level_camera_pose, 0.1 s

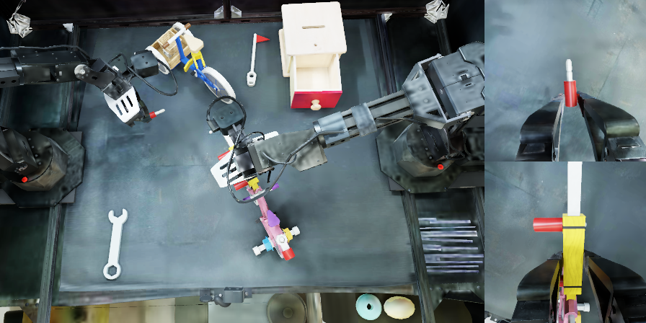R -4 792 245, -15 96 25, 86 0 51, 21. L -238 820 375, 38 92 -5, 49 -24 -83, 13. Camera 914, -1 95 30, 100 1 0
R499698311485596525586500551021 L441705344538592495549476417013

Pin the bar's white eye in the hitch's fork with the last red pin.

R494698313484596524584501555000 L443700351545589489544467416000
